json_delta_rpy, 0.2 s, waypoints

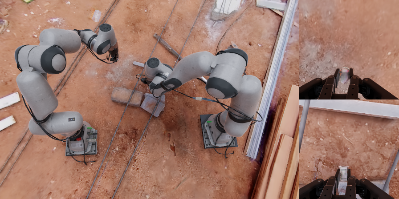R 315 -18 56, 3 4 -100, -21 -98 -4, 20. L 539 233 66, -1 1 -100, 97 -24 -1, 26. Camera -167 15 1263, 29 -2 -96, -5 -100 0

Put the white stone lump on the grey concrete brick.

{"right": {"position": {"x": -27.1, "y": 4.5, "z": 2.8}, "rotation": {"roll": -0.7, "pitch": 0.3, "yaw": 17.3}, "grip": 0.00}, "left": {"position": {"x": -63.0, "y": -7.2, "z": 15.2}, "rotation": {"roll": -0.4, "pitch": -0.3, "yaw": -0.2}, "grip": 0.00}}
